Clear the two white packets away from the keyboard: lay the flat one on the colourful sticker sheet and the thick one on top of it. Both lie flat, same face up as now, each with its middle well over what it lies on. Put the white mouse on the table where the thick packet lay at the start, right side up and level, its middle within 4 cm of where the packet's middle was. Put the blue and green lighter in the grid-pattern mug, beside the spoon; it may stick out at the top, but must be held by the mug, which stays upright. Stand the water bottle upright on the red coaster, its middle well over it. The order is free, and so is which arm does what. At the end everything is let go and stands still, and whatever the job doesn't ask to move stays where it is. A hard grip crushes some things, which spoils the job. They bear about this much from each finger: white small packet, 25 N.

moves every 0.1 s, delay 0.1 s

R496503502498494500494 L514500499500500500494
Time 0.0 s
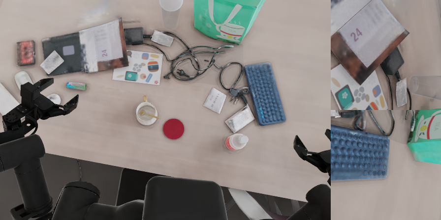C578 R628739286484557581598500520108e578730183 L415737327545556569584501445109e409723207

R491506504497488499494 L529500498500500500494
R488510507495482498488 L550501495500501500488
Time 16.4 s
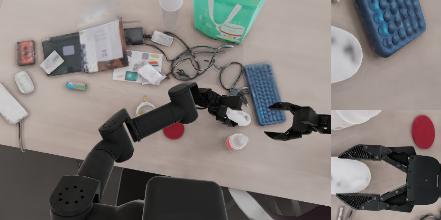C578 R594754293428568515519498598094e632675205 L578783303570568480472501404059e464717271

R499507461499490508500 L501508498500500500525e500496505
R499507462500490508500 L500504498500500500525e498495507
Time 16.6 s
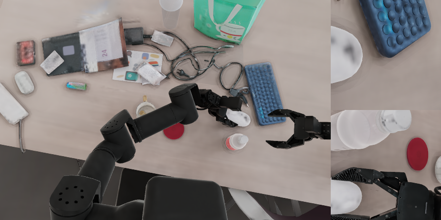C578 R593755285423563509511499599094e631676204 L579785302571567480472501404063e464716271

R498506469500491507500 L497502501501501501520
R498506474499493505500 L498501500500500501508
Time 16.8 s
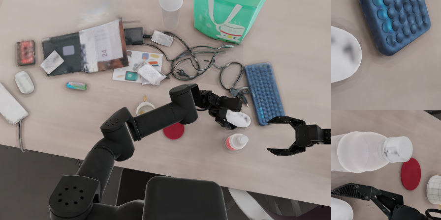C578 R592756278419559504504499600094e631677204 L579785302570568480472501404082e464715272

R499503487499497503500 L497489500
R500503495 L495478501
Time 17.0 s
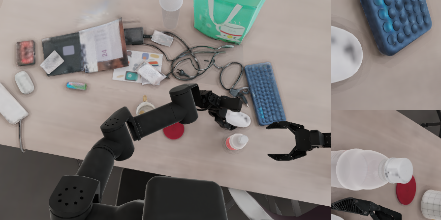C578 R592756275418557501501499600094e631678204 L578784302570569480472501404083e463715273

L488466504501500501500
L480462506502500503500e473487518
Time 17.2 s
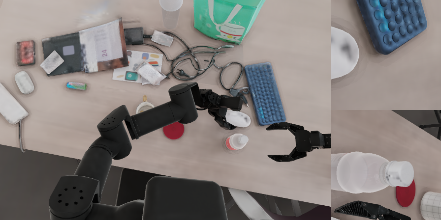C578 R592756275418557501502500600094e631678204 L576778302569570480472501404083e459714275

L459468511503499508500e464483521
L441478514505499513500
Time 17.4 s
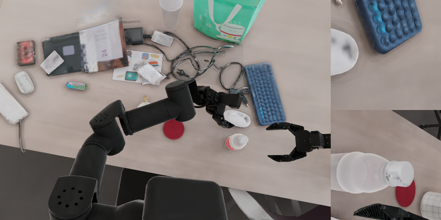C578 R592756275418557501501500600094e631678204 L569771305566573482473501404083e452711279

L432485514505498516494
L432485513505498516494
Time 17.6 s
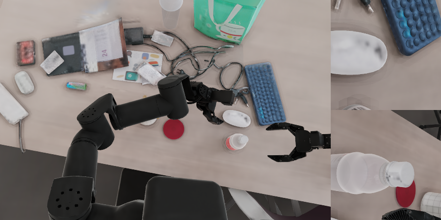C578 R592756275418557501501500600094e631678204 L554768308557581486474501403082e444707282

L432488514505499516488
L430491515504499516488
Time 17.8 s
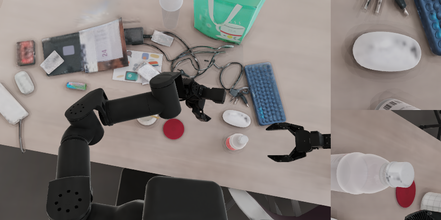C578 R592756275418557501501500600094e631678204 L540766311548587489475501403077e437703285

L430494515504498517488
L429495516505497517488e471477505
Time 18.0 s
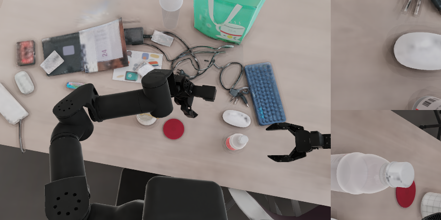C578 R592756275418557501501500600094e631678204 L526765314537593492477501403069e431698287

L429496515504498517488e472477503
L429498514503498517488
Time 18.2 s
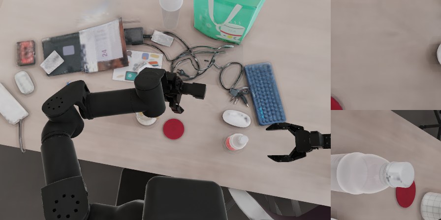C578 R592756275418557501501500600094e631678204 L511764317526597495478501402061e425693288

L428499516504498517488
L428500515504498517491
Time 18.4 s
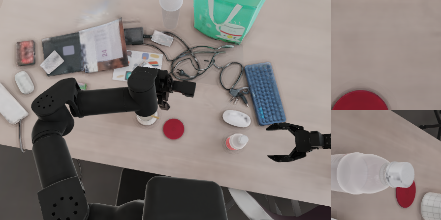C578 R592756275418557501501500600094e631678204 L497764320514599498479501402054e420687288

L427501515503497518494
L427501515503497518500
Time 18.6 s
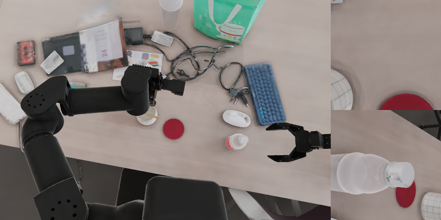C578 R592756275418557501501500600094e631678204 L483764323502600500481501402050e415682288

L427501515503498517500
L427502514503498517500
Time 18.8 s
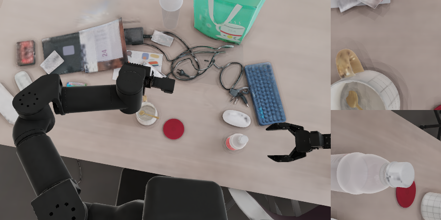C578 R592756275418557501501500600094e631678204 L468764327490599503482501402049e411677287

L427504514503497518500
L426505514502497518500e487492493
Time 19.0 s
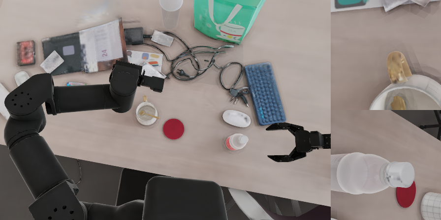C578 R592756275418557501501500600094e631678204 L454765330477597505484502401049e408674286

L426506514502497517500e488496493
L426508513501496517500
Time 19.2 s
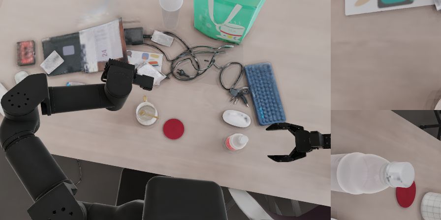C578 R592756275418557501501500600094e631678204 L439766333466594507485502401049e406673285

L432508512501497517500
L437507511502497515500
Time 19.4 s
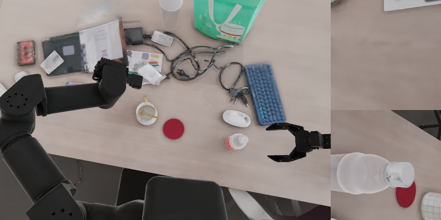C578 R592756275418557501501500600094e631678204 L425767336455589507486501401049e405672285

L452506507501498511500
L463505506500498509500
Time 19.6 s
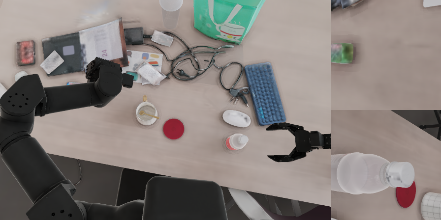C578 R592756275418557501501500600094e631678204 L415769338448585507488501401049e404672284

L481502504500499505500
L493501501e498505497
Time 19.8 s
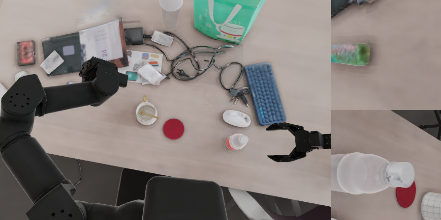C578 R592756275418557501501500600094e631678204 L411769339444583507489501401049e404673284

Le497504497
L498502498
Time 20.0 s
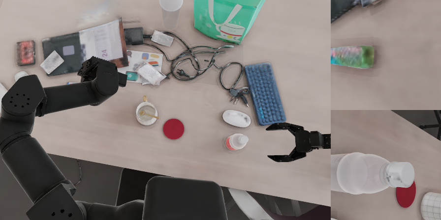C578 R592756275418557501501500600094e631678204 L411769339444582507488501401049e404673284

hold
hold
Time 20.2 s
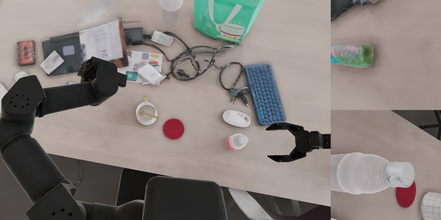C578 R592756275418557501501500600094e631678204 L411769339444583507488500401049e404673284

hold
hold
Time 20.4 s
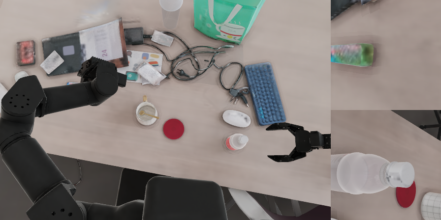C578 R592756275418557501501500600094e631679204 L410769339444583507489501401049e404674284

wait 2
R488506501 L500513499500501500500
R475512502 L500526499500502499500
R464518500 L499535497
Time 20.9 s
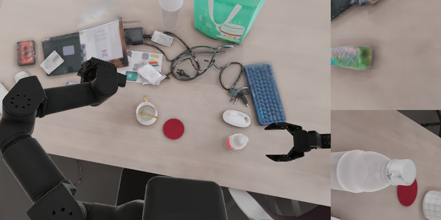C578 R588759276418557502502500600094e631679204 L410774339444583508487501401049e405676284

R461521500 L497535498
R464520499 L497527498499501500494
